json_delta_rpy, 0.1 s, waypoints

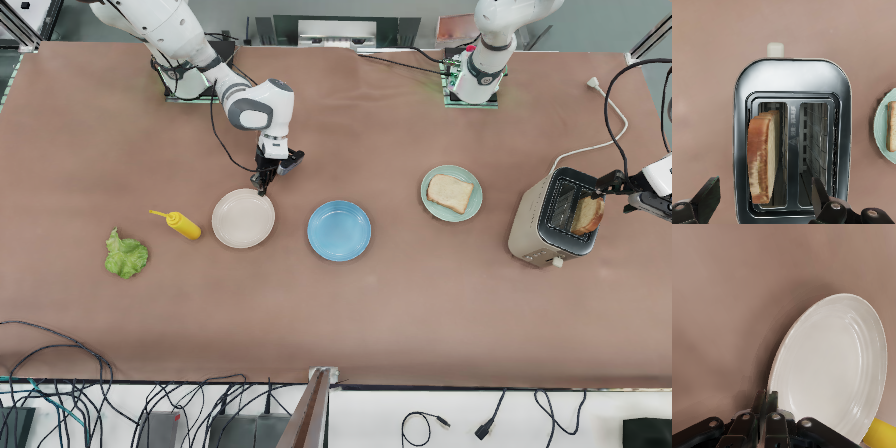R 440 -218 36, 51 -28 -81, 71 -39 58, 3. L 555 700 271, -2 -4 -100, -40 -92 5, 73. Camera 873 28 1045, -31 0 -95, -1 100 0

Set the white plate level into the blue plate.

{"right": {"position": {"x": -2.0, "y": 0.0, "z": 2.0}, "rotation": {"roll": 0.3, "pitch": 0.2, "yaw": 0.0}, "grip": 0.00}, "left": {"position": {"x": 0.7, "y": 0.2, "z": 0.9}, "rotation": {"roll": -0.1, "pitch": -0.3, "yaw": 0.1}, "grip": 0.88}}
